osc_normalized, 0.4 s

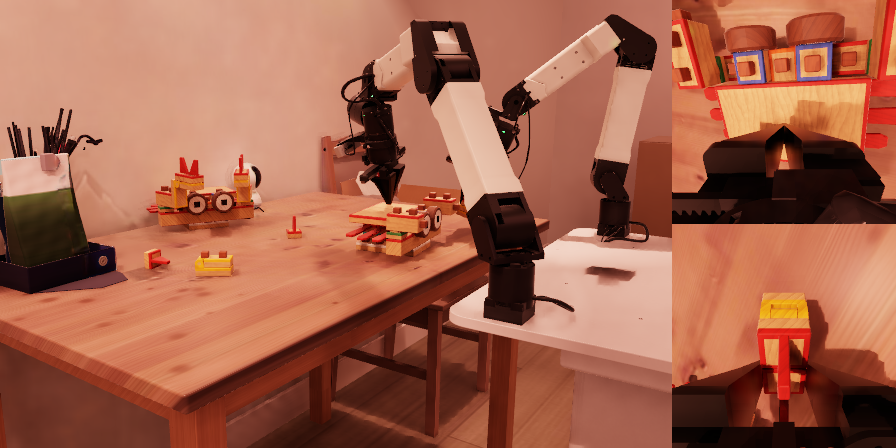R 296 -227 74, 40 -2 -91, -84 -40 -36, 31. L 372 4 105, 0 -26 -97, -3 97 -26, 0. Camera -296 1139 334, 56 -80 -21, -82 -58 0

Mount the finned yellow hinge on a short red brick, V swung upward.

[-0.097, 0.107, 0.010, -0.231, -0.178, 0.325, 0.57, -0.024, -0.002, -0.086, 0.027, 0.023, -0.012, 0.99]
